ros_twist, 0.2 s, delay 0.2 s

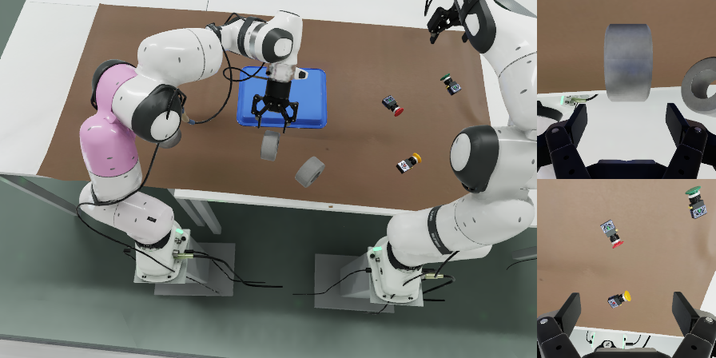R 529 -427 349, -7 -2 -100, 13 -99 1, 88. L 330 50 124, -64 9 -76, -13 -99 0, 80. Camera -214 19 1117, 35 2 -94, 9 -100 1

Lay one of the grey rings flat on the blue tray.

right_twist: {linear: {x: 0.000, y: 0.000, z: 0.000}, angular: {x: 0.00, y: 0.00, z: 0.00}}
right_gripper: {position: 0.088}
left_twist: {linear: {x: -0.003, y: 0.001, z: -0.085}, angular: {x: 0.00, y: 0.00, z: 0.00}}
left_gripper: {position: 0.080}
